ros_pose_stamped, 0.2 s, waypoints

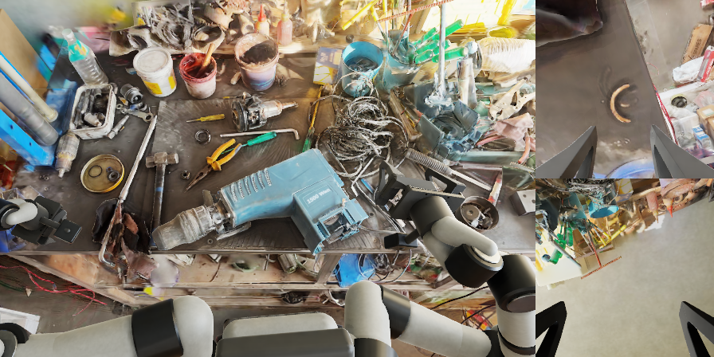R 269 -249 334, 94 0 -34, 10 95 28, 89. L 328 529 44, 0 1 -100, -90 43 1, 42. Camera -14 14 906, 45 -2 -89, -9 -100 -2
right_pose: {position: {x: 0.2688, y: -0.2486, z: 0.3343}, orientation: {x: 0.123, y: 0.810, z: 0.089, w: 0.567}}
right_gripper: {position: 0.0891}
left_pose: {position: {x: 0.3277, y: 0.5291, z: 0.0438}, orientation: {x: -0.532, y: 0.847, z: 0.005, w: 0.000}}
left_gripper: {position: 0.0423}

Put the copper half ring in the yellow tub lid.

left_pose: {position: {x: 0.3301, y: 0.5276, z: 0.0310}, orientation: {x: -0.532, y: 0.847, z: 0.002, w: 0.001}}
left_gripper: {position: 0.0417}
